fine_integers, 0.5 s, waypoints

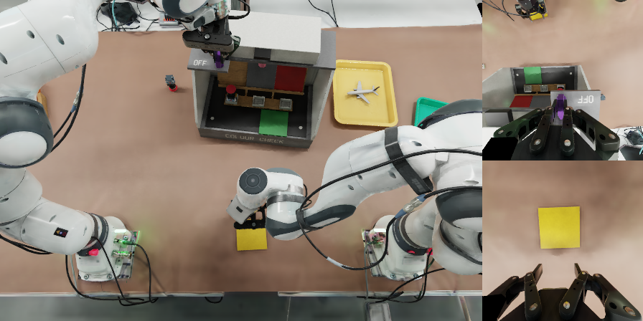R 91 -9 56, 0 0 -100, -5 100 0, 70. L 486 90 389, 1 -1 -100, 15 99 -1, 15. Camera -88 16 1042, 35 1 -94, 0 -100 -1
9059,-892,5596,763,-31394,76,7004,48589,8982,38908,2411,31205,-100,1484

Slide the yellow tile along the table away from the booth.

8203,-597,2768,783,-31390,91,7000,48466,9266,38826,2421,31267,0,8
